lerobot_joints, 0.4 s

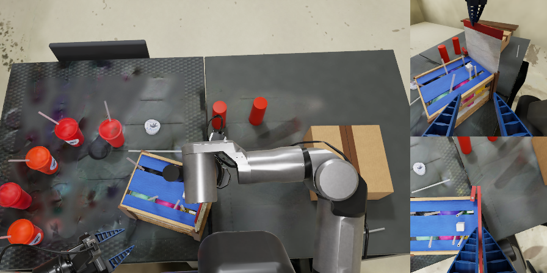R joints -118 -36 76 -99 -97 93 21, 344 14 347, 26 -9 -96, -33 -94 0, 5. L joints 91 74 47 -133 -1 -51 40, 184 248 318, 50 -79 -34, -84 -54 0, 49. Camera 67 30 1308, 38 -1 -92, -3 -100 -1
{"right_j1.pos": -118.1, "right_j2.pos": -36.0, "right_j3.pos": 76.1, "right_j4.pos": -99.3, "right_j5.pos": -96.6, "right_j6.pos": 93.1, "right_j7.pos": 21.2, "right_grip.pos": 5, "left_j1.pos": 91.4, "left_j2.pos": 74.1, "left_j3.pos": 46.8, "left_j4.pos": -132.8, "left_j5.pos": -1.3, "left_j6.pos": -51.5, "left_j7.pos": 40.2, "left_grip.pos": 48}

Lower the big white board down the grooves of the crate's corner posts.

{"right_j1.pos": -118.6, "right_j2.pos": -35.9, "right_j3.pos": 76.3, "right_j4.pos": -100.8, "right_j5.pos": -95.4, "right_j6.pos": 93.1, "right_j7.pos": 22.9, "right_grip.pos": 0, "left_j1.pos": 91.4, "left_j2.pos": 74.1, "left_j3.pos": 46.8, "left_j4.pos": -132.8, "left_j5.pos": -1.3, "left_j6.pos": -51.5, "left_j7.pos": 40.2, "left_grip.pos": 49}
